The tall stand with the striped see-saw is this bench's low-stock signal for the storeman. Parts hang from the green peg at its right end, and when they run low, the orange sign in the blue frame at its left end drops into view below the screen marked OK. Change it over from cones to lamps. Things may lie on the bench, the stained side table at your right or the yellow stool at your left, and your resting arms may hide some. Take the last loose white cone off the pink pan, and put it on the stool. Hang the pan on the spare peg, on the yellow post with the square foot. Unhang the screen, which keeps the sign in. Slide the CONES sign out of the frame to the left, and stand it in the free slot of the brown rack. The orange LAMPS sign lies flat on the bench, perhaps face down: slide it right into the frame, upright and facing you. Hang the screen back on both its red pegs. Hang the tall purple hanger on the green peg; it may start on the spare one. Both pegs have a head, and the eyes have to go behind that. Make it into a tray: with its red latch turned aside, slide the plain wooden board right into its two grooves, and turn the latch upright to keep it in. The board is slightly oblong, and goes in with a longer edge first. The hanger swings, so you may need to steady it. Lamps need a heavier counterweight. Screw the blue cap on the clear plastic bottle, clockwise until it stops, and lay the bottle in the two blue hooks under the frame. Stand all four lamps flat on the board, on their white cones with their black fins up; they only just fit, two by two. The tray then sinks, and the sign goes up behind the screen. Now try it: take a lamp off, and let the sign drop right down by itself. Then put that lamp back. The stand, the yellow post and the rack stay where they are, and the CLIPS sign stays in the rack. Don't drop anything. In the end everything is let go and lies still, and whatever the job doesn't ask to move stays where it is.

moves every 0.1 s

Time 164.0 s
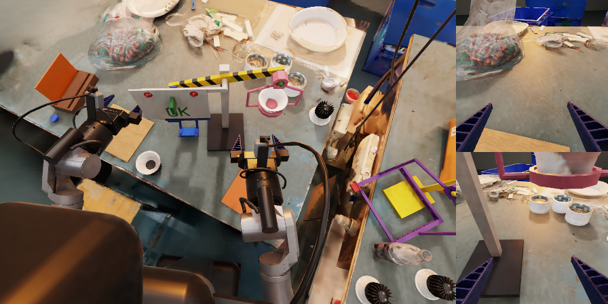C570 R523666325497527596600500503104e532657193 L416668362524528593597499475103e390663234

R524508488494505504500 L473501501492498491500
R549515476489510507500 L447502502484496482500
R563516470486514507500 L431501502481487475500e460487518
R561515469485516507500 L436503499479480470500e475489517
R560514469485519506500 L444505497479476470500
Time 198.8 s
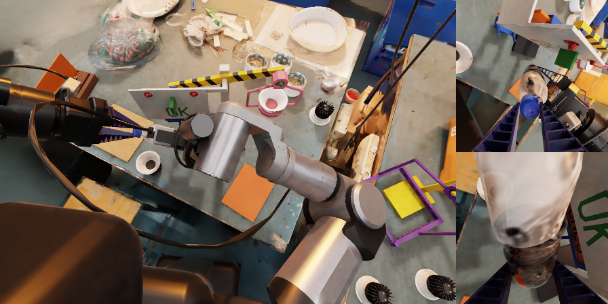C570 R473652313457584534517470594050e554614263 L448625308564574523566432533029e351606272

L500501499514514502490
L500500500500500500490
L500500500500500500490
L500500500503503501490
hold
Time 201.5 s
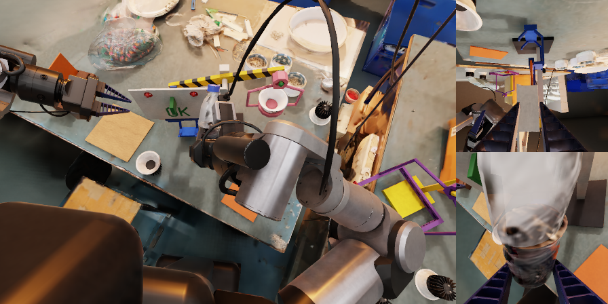C570 R487637302459578547591541510049e565613250 L432644337585553502498499600029e357619273

R506514509484541517490 L501501502
R488534512487534518490e493523496
R474548514490527518490e485538496
R467557510493522518490
R468556512497521517490
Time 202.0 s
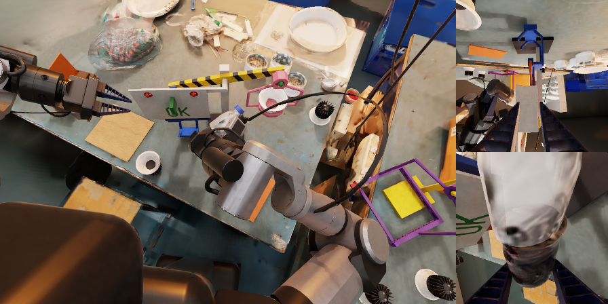C570 R478655311463573557562566457049e558630246 L432645337585553502498499600029e357620273

R463547513504520519490
R459539515510519521490
R458527513514516521490
R461519512516514520490
R461514512518510520490e442537438
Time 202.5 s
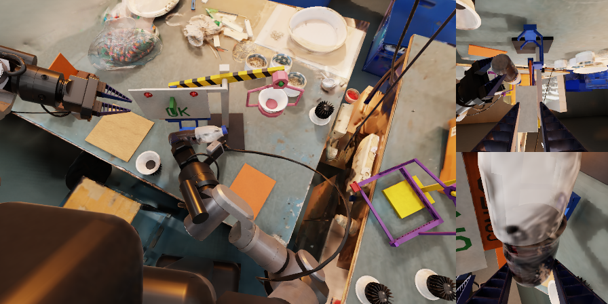C570 R458666322462538584519592467049e538656224 L432645337585553503497499600029e357620273

R461516512519508520490e432527439
R474516507512506513490
R484516501505503506490
R495505502503501503490
R499504500e499500500
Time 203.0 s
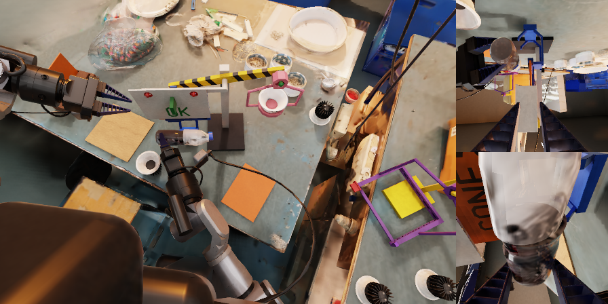C570 R448670325464516592500598483049e517663208 L432645337585553503497499600029e357620273

R501502500
hold
R498501498
R499501498
hold
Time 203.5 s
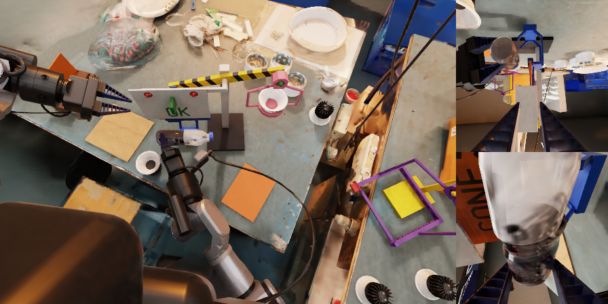C570 R448670325464516592500598483049e518663208 L432645337585553503497499600029e357620273

hold
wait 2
R500501503
R499502506
R499502508
R499501508
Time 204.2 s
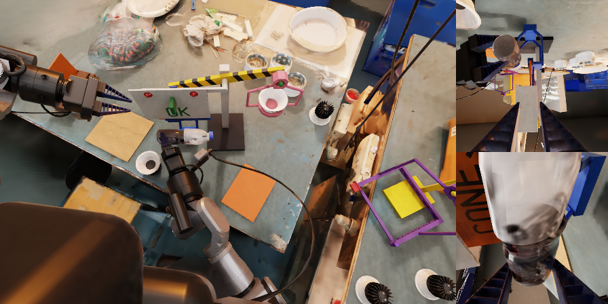C570 R448672327464517592501598482049e518663210 L432645337585553503497499600029e357620273

R500501508
R500501509e505500512
R500501509e506499513
R499503508
R499503507
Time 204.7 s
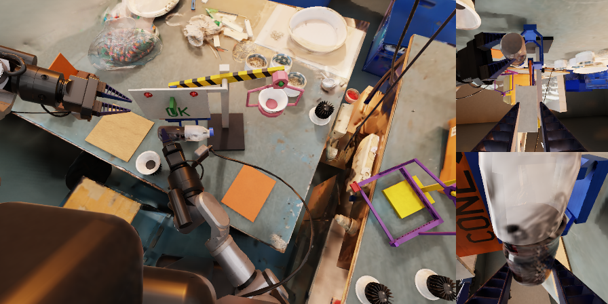C570 R448673330464517592501598482049e519663214 L432645337585553503497499600029e357620273

R499501508
R499501508
R499501508
R500501508e505499512
R500501509e506498513
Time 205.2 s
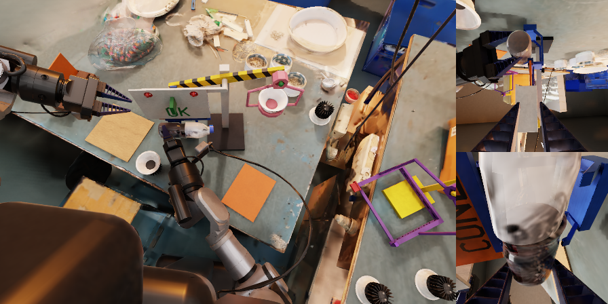C570 R448674334464516592500598482049e519662218 L432645337585553503497499600029e357620273

R499502506
R499503504
R499503504
R499504506
R500504507
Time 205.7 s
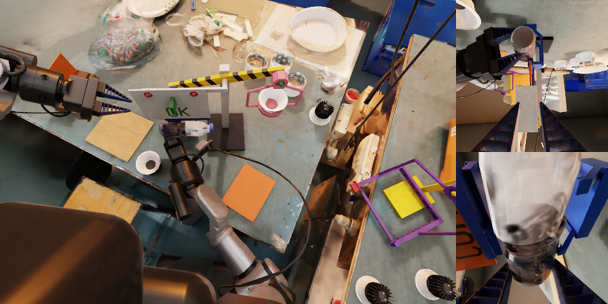C570 R448676336463517592501598482049e520662220 L432645337585553503497499600029e357620273

R500505507e502499508
R500505506e503499509
R499506505
R500506503
R500505503
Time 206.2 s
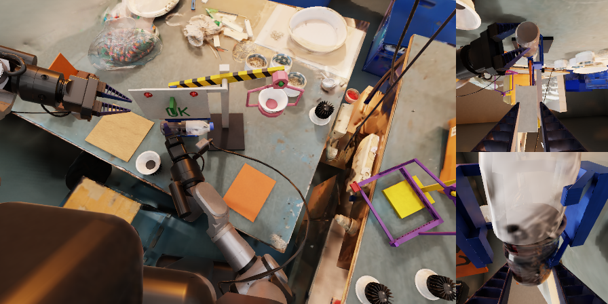C570 R448679338463516592501598483049e519662223 L432645337585553503497499600029e357620273

R500506502
R500507501
R501508501
R500500500500500500490
R500500500
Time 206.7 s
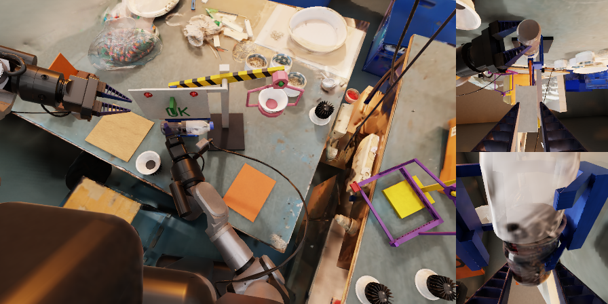C570 R448680339463516592501599483049e518662222 L432645337585553503497499600029e357620273

hold
hold
hold
R500501500500500500516
R500501500500500500516
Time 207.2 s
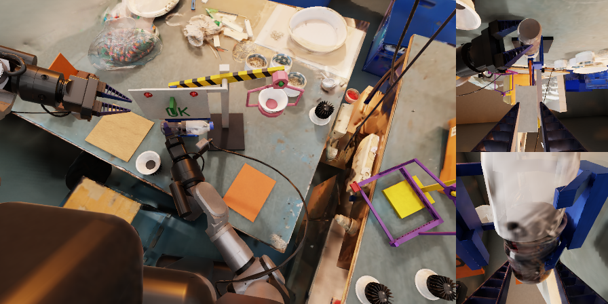C570 R447680339463516592501599484058e518662222 L432645337585553503497499600029e357620273

R500501500500500500511
hold
hold
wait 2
R503496481
R506492462
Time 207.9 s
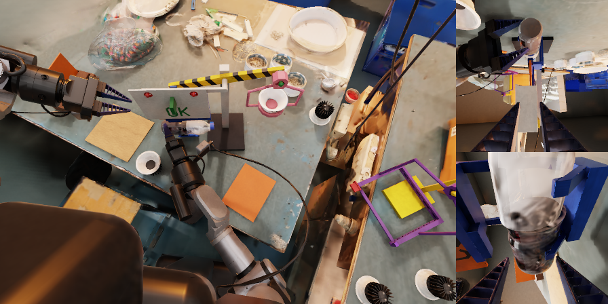C570 R449679334463515592501599484064e521662220 L432645337585553503497499600029e357620273

R509486459507494490500
R511480465514488480500
R515477480520484470500
R514475491524481464500
R518475500527481461500
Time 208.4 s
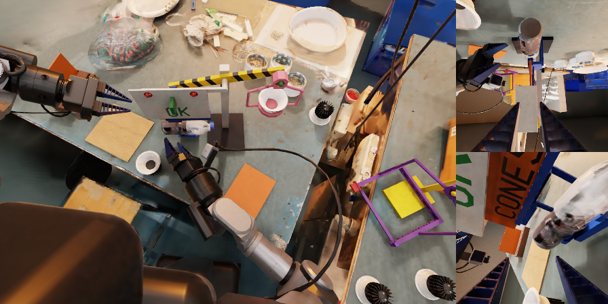C570 R456670323447509584547586520064e546652221 L432645337585553503497499600029e357620273

R519478502527481461500
R521479500528482461500
R522479498529482462500e538451519
R522480491531483463500e531455507
R523479487532484463500
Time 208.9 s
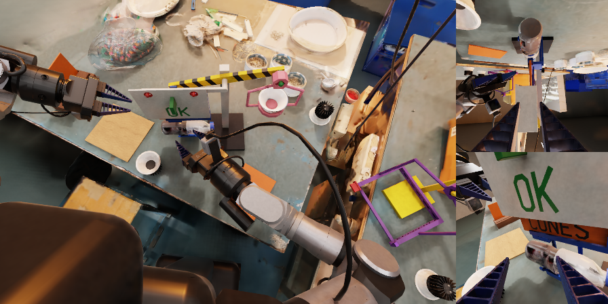C570 R468660321430512570571514569064e567628232 L432645337585553503497499600029e357620273

R520473486535486464488
R517464489538488466488e518467488
R512462496540490468493
R508462501540490469500
R502467506541490470500
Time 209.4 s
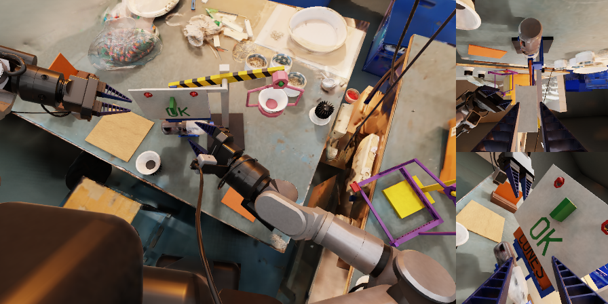C570 R475642319423510563538427558052e575613229 L432645337585553503497499600029e357620273

R497469510543490471500e497512497
R498478513535494479500e499495511
R501481507524494489500
R499479503530490485500
R499483503524493488500
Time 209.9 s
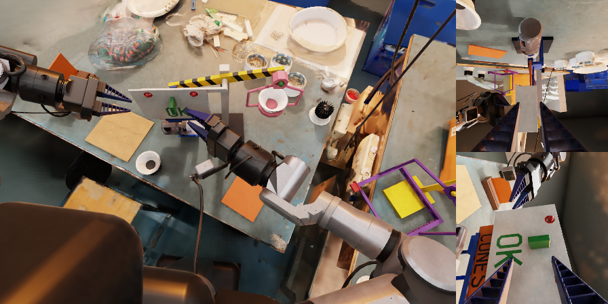C570 R474630322416501554503400506052e575607235 L432645337585553503497499600029e357620273

R500490504512497495500
R500496501504499499500
hold
hold
hold
R492499504
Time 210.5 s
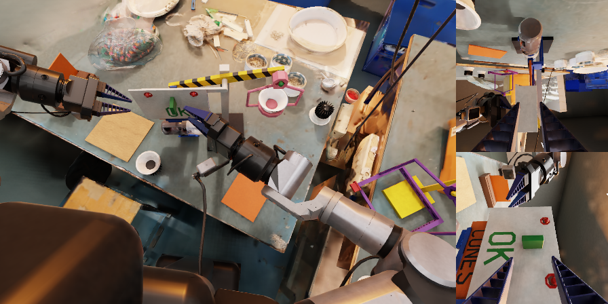C570 R473628323415499553500400499052e574606237 L432645337585553503497499600029e357620273

R485499508
R484497508
R488497507
R491498506
R494499505
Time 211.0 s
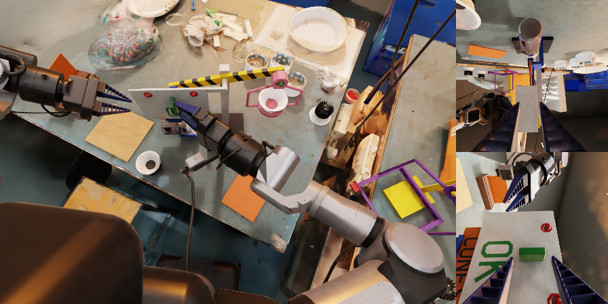C570 R467628326415499553501400499052e571611241 L432645337585553503497499600029e357620273

R495499504
R494499504
R494499504
R494500504
R497500503
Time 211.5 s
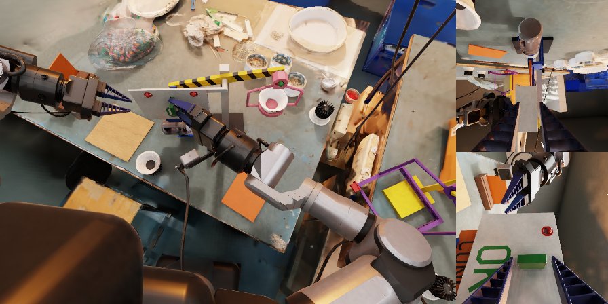C570 R464628328415499553501400499052e570614242 L432645337585553503497499600029e357620273

R499500502500500500470e500497503
R501500501500500499470
R501500500500500499482
R500500500500500500489
R500500500500500500489
R500500500500500500489
R500499500
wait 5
R499498500
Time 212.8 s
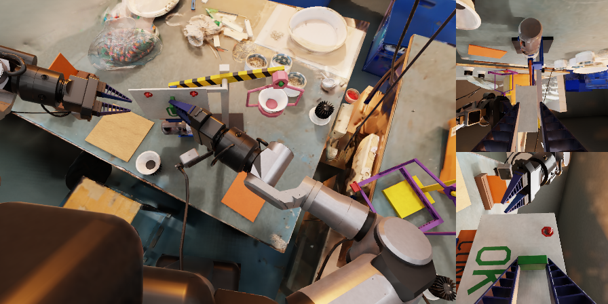C570 R464628328415500553500400499034e570613243 L432645337585553503497499600029e357620273

R499499501
hold
hold
R499499497
R499499494
R499500492
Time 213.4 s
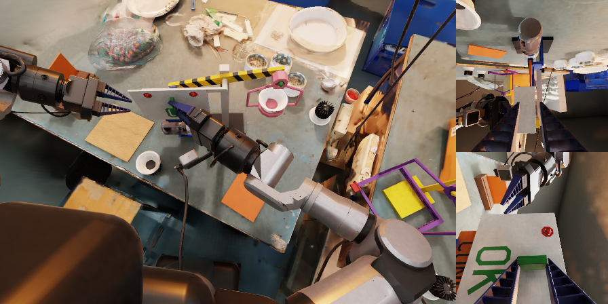C570 R464627327415500553500400499034e570614242 L432645337585553503497499600029e357620273

R500500492
R500500492
R500500493
R501500496
hold
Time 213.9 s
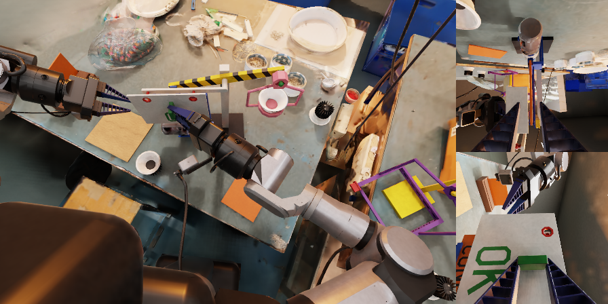C570 R464627324415500553500400499034e571616238 L432645337585553503497499600029e357620273

hold
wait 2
R510506481496503504490
R519512462492506507490
R535525466485510512490
R548530479481513517490e512486458
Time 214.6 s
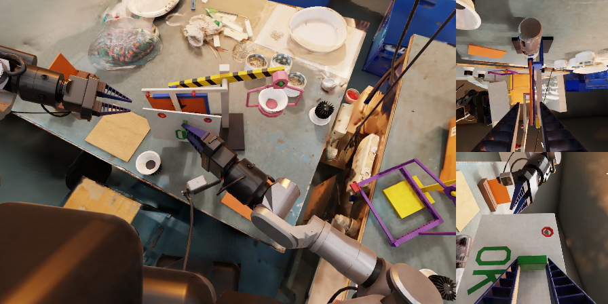C570 R474633313422496562515402513034e574620222 L432645337585553503497499600029e358620273

R554536487479515517490e511478467
R552538487478515517490
R553537494479517517490 L509500500
R555537501479518517490 L518501500
R556537507479519518490 L522500499
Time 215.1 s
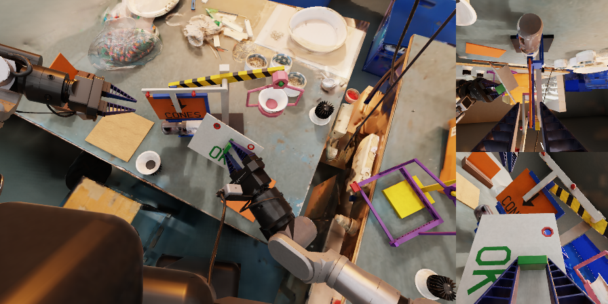C570 R502651311444502583552423537034e577612209 L436645338585553503497500600029e359621274

R555536510479519518490 L522500500500501499500
R554533515480519519490 L513500500
R555529520482519519490 L504500499
R555524526484519518490 L500500500
R554520530485518518490
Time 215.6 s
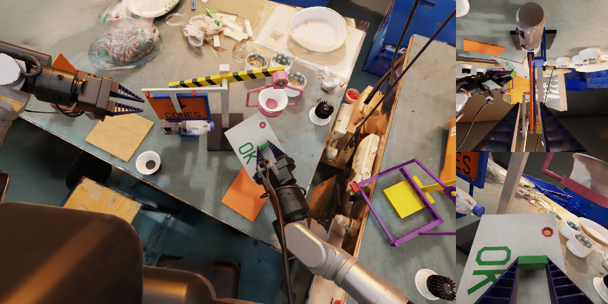C570 R530668320472519594586462533034e577611209 L441645337586552502498500600029e361621275

R552517533487518518490
R552520534487518517490
R549527531487517517490
R547532528487517516490
R532525517491511510490
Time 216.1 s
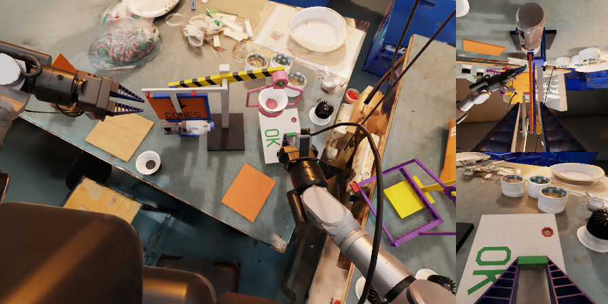C570 R555681334493537593600496509034e577613217 L441645337586552502498500600029e361621275

R517512510496505504490
R505506503499502502490
R501502502
hold
hold
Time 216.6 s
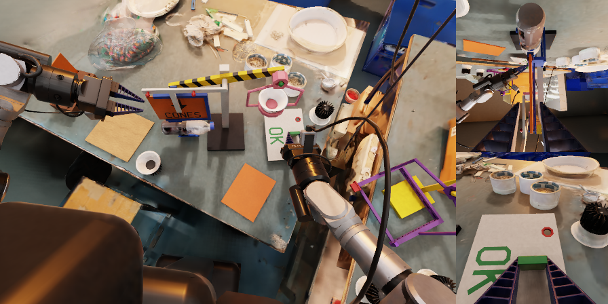C570 R558683336495538592600499506034e576614219 L441645337585552502498500600029e361621275

hold
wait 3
R500503500
R500505500
R500507499
R500507500
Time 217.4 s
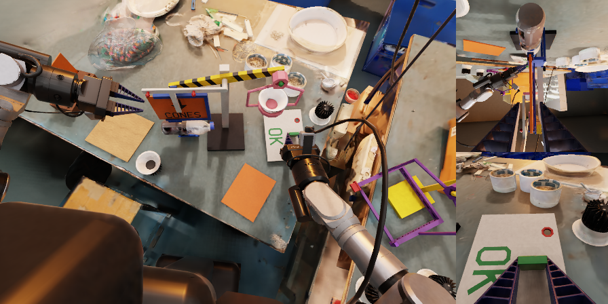C570 R558685336495538592600499506034e576616219 L441645337585552502498500600029e361621275

R500507500
R500507500
R500507499
R500507499499500501490
R500500500500500500490
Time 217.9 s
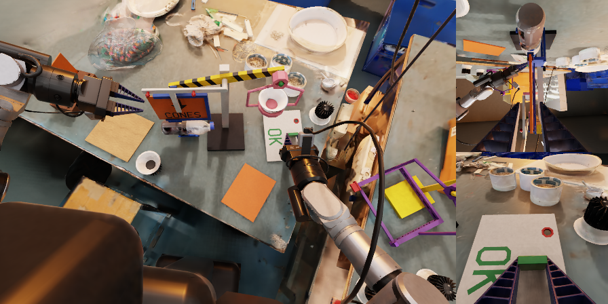C570 R558687336495537593600499506034e575618219 L441645337585552502498500600029e361621275

R500500500
hold
hold
hold
R500501499500500500519
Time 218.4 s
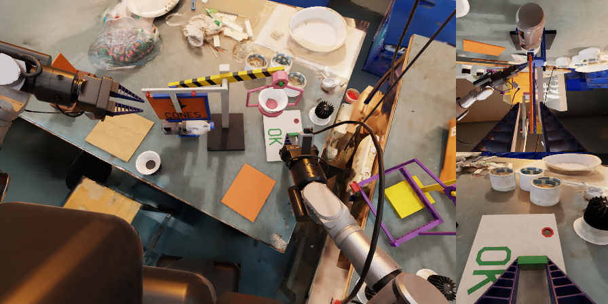C570 R558687336495537593600499506036e575618219 L441645337585552502498500600029e361621275

R500501500500500500519
R500501500500500500513
hold
hold
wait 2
R500483492
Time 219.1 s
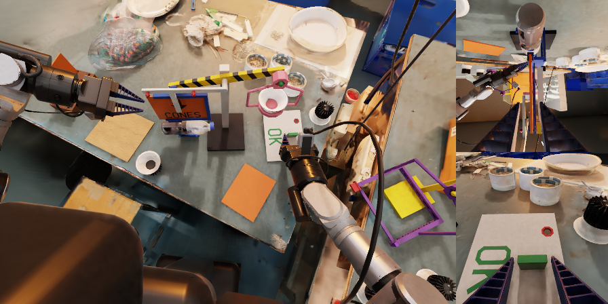C570 R558686336495538593600499506051e575618219 L441645337585552502498500600029e361621275

R500466485
R478466491504499499500
R454475499508497499500
R437494498506497500500
R435504496505499500500
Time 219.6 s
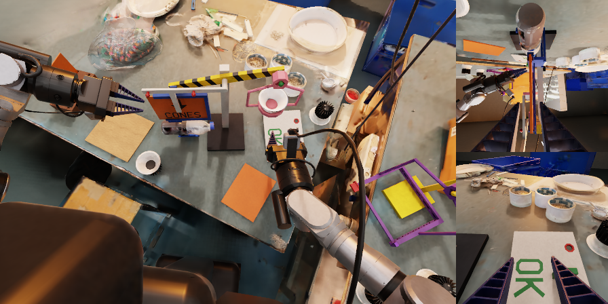C570 R541676333495530595600496507051e575617219 L441645337585552502498500600029e361621275

R431512491503499502500e480547504
R434513489e475549502
R437513487500501502500
R436512487
R434509487498501502539
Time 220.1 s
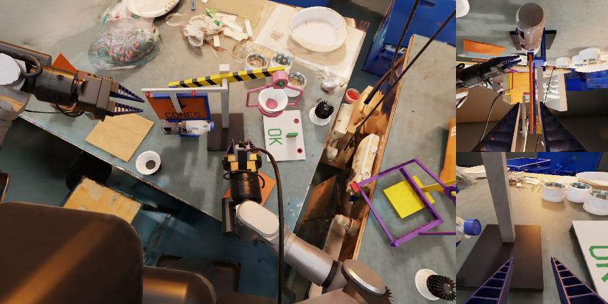C570 R508682328495528596600497506058e560640222 L441645337585552502498500600029e361621275

R435507487497501501539
R434504490497500501525
R434504493496500501506e446534510
R436505502495502501500e438530514
R437506509494503502500
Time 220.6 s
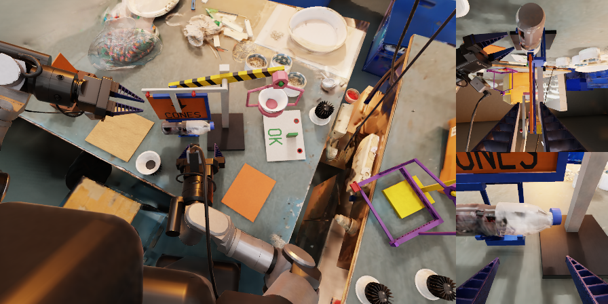C570 R475685325497535594600499503090e536656228 L441645337585552502498500600029e361621275

R458504509496502501500
R478503506
R494504502
R498501501
hold
